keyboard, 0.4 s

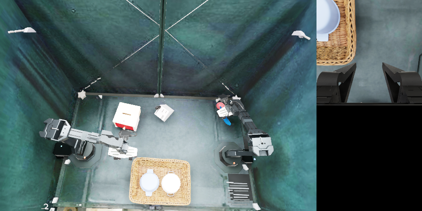R 477 1255 516, 0 100 -1, -94 0 -34, 27. L -161 1166 221, 0 99 -13, -100 0 4, 46. Camera 1317, 2 90 43, 100 -2 0

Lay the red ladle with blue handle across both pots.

R> a20 r6 s16 k1 q3 x27
